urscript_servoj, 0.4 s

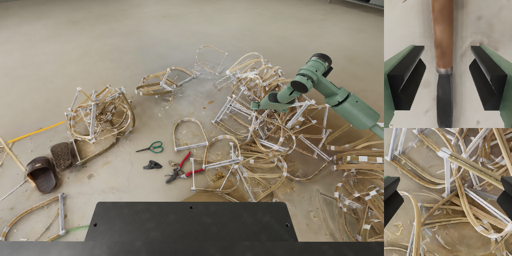R joints 151 -56 -129 -91 39 95 56, 725 -337 318, 56 -8 -82, -14 -99 0, 75. L joints 118 36 -67 -64 -93 31 29, 213 878 45, 0 0 -100, -14 -99 0, 39. Torso joints 16. Base. Camera 106 -1 899, 66 0 -75, 0 -100 0
servoj([2.6340, -0.9803, -2.2465, -1.5847, 0.6791, 1.6538, 0.9786]) # right
rq_move(0) # right
servoj([2.0676, 0.6365, -1.1641, -1.1200, -1.6183, 0.5470, 0.5129]) # left
rq_move(124) # left
set_torso([0.016])
set_base([0.000, 0.000, 0.0000])

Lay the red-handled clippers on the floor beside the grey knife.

servoj([2.2865, 0.4724, -1.2199, -1.4048, -1.5810, 0.4163, 0.3151]) # left
rq_move(121) # left
set_base([0.000, 0.000, 0.0006])
